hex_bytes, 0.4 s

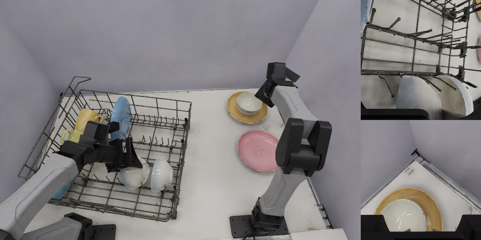R 364 714 599, 35 73 59, 75 16 -64, 35. L -173 720 290, 52 80 31, 84 -54 -3, 61. Camera 844, 0 82 57, 100 0 0

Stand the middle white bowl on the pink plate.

85C7E279A8008008008538097D07D872C8087A6B76
